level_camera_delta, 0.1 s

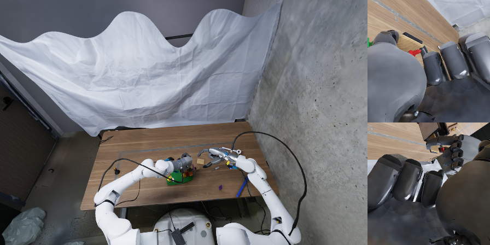R 92 979 536, -65 73 -22, 31 -1 -95, 71, tips -80 -126 220, -80 -211 221, -31 -144 124, -10 -148 121, 4 -149 111. L -35 1059 611, -11 48 87, 99 4 11, 43, tips -55 135 227, -53 190 229, -23 143 133, -4 147 129, 11 154 118. Camera 1311, -2 75 67, 100 3 0

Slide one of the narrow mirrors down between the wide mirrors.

R500500500500500500501t500499500i500500500m500500500r500500500l500500500 L500506500500499501457t500500500i500500500m500500500l500500500
